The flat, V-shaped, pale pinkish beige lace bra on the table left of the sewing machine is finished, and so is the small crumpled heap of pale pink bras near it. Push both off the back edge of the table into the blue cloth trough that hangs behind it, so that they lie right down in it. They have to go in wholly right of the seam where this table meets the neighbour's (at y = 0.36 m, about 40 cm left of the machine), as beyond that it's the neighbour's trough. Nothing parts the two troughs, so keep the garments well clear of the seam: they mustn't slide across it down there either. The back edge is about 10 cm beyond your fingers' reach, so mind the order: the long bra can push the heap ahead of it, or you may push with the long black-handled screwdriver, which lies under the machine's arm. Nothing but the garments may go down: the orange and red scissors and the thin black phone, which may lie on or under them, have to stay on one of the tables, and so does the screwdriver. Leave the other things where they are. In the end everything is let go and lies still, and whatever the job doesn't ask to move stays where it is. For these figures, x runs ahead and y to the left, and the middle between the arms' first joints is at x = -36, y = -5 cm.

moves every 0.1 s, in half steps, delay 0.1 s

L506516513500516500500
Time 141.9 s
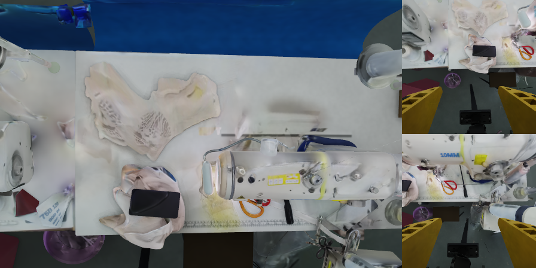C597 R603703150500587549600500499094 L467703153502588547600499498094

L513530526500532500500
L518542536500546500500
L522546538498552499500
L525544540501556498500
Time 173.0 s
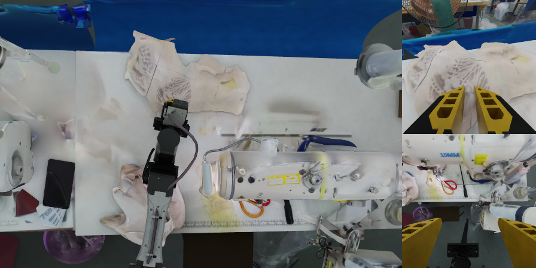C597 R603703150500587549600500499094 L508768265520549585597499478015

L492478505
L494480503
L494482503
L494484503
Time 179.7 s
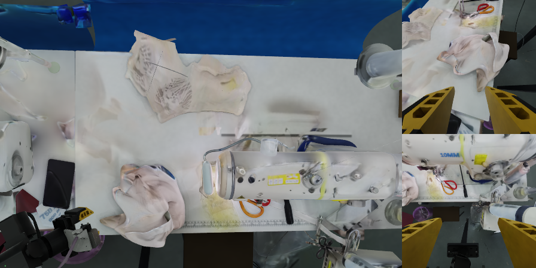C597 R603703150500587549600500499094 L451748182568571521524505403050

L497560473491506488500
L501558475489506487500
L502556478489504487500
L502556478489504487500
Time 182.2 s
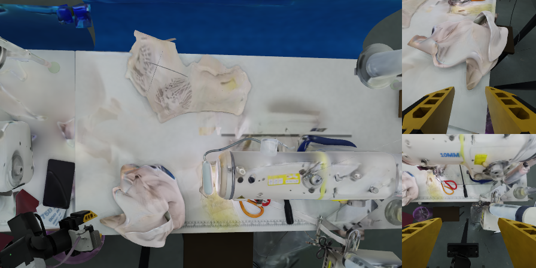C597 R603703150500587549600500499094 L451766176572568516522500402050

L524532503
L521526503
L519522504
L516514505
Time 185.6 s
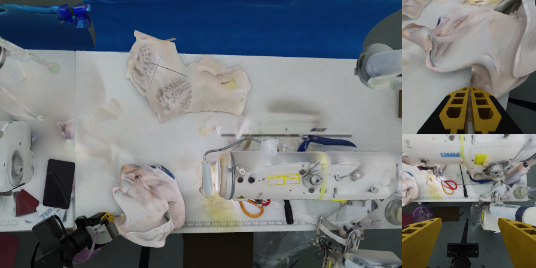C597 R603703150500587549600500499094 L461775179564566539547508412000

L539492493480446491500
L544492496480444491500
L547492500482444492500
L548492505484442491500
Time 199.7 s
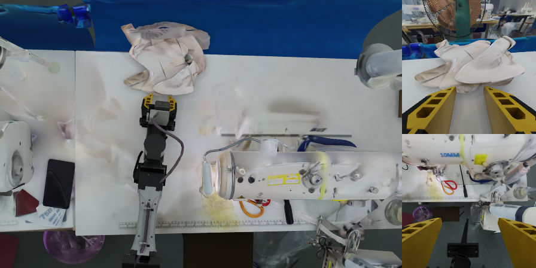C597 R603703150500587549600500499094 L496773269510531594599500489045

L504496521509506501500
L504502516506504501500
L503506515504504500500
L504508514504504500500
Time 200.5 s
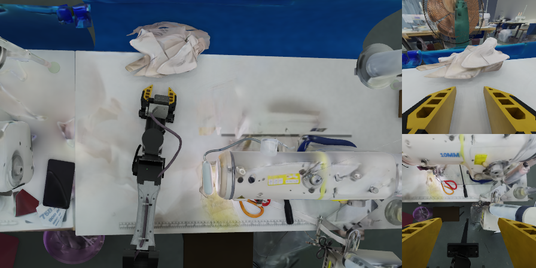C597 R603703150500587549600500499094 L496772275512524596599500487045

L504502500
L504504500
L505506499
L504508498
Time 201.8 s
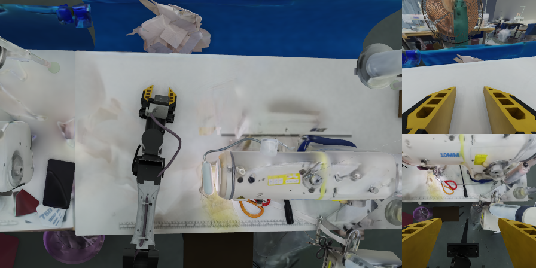C597 R603703150500587549600500499094 L496773274513527595599500486045

L494378478499500502500
L489358471500498500540
L484352460499498502540
L478364447495496501528
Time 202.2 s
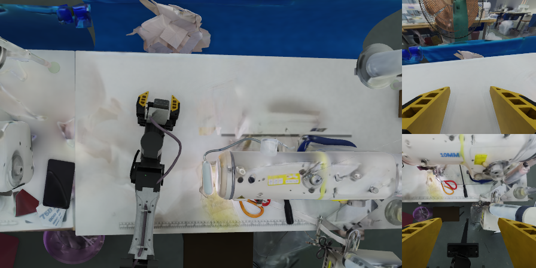C597 R603703150500587549600500499094 L496764267513536592599500486084

L471382439492494502510
L474410454497496501505
L475416453496494502500
L473422443492494502500
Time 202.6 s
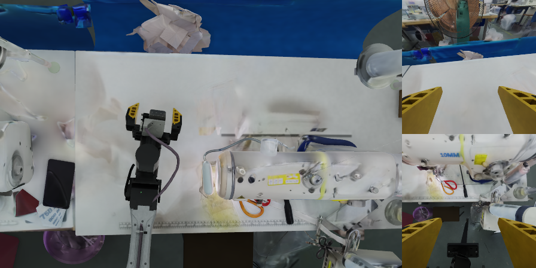C597 R603703150500587549600500499094 L492755258511543590599500488094

L472416437489494503500
L477406461
L477406468503494502500
L480424467502496501500
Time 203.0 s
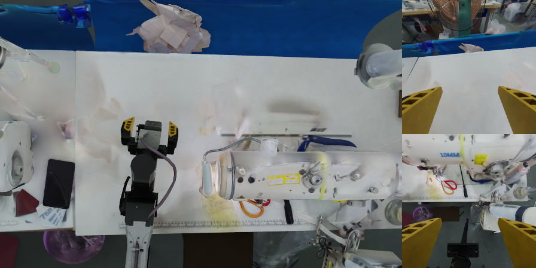C597 R603703150500587549600500499094 L490749249510551586599500489094

L481438466497496501500
L481438473499496502500
L483436478
L485436482506496501500
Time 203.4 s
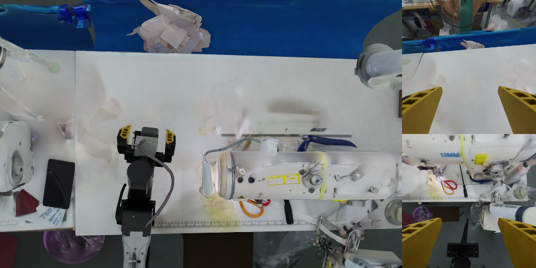C597 R603703150500587549600500499094 L488747244509556583599500490094

L487440483503496502500
L487442483
L487440483505496503500
L486438485506496501500
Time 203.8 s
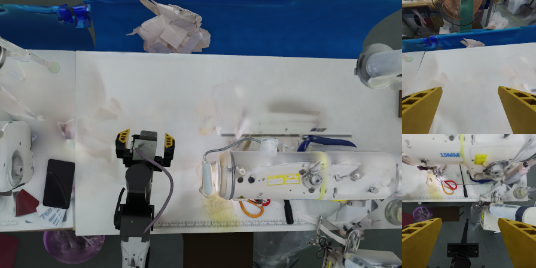C597 R603703150500587549600500499094 L487746242509558581599500490094

L487442490506496501500
L488448493506496501500
L490452497506496501500
L490450497509496501500
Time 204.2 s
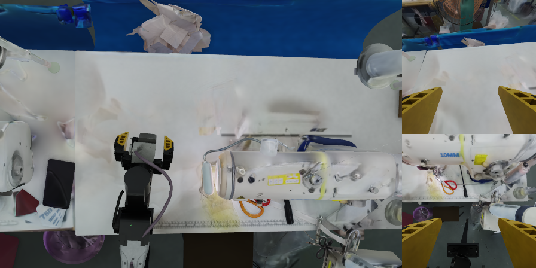C597 R603703150500587549600500499094 L487745240508559580599500490094

L491450499509496501500
L491450499509496501500
L493454500509496501500
L493466500506498501500
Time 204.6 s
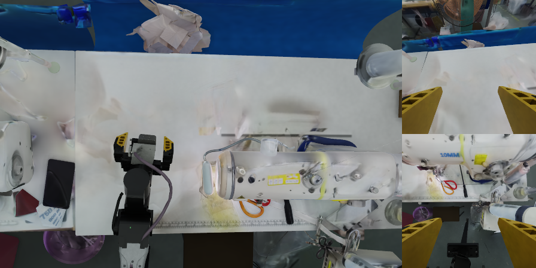C597 R603703150500587549600500499094 L487741240508557582600500490094

L495484501
L496496502
hold
hold
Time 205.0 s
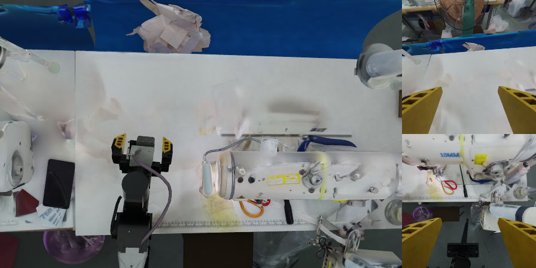C597 R603703150500587549600500499094 L486739240507556583600500491094

hold
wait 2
L502498504
hold
hold
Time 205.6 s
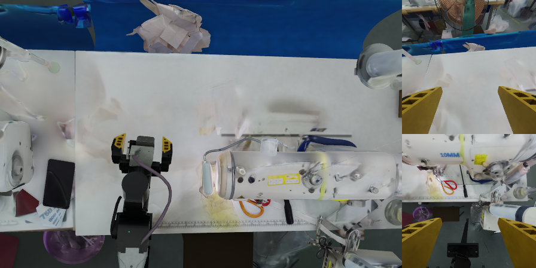C597 R603703150500587549600500499094 L486738240507556583600501491094

L502504501
L502506501
L502506501
L500506500
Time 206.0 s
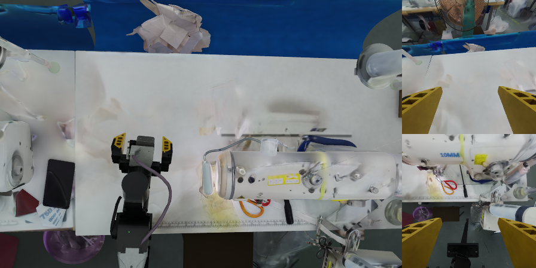C597 R603703150500587549600500499094 L486738240507555583600501491094

L502506501
L500506500
L500506500
L500506500
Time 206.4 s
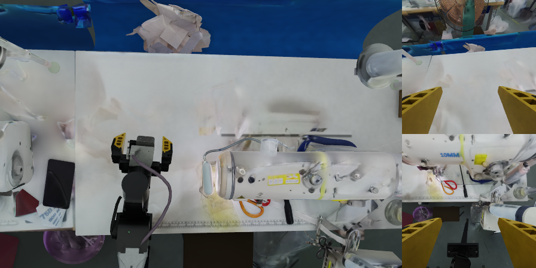C597 R603703150500587549600500499094 L486738240507555583600501491094

L500506500
L500506500
L500506500
L500506500
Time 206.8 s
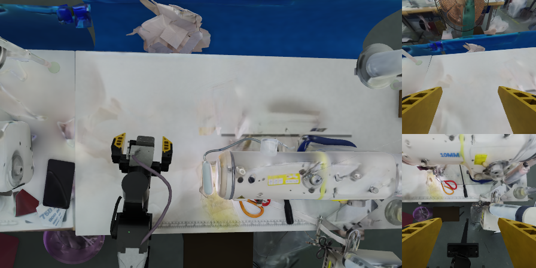C597 R603703150500587549600500499094 L486738240507555583600501491094

L500506500
done
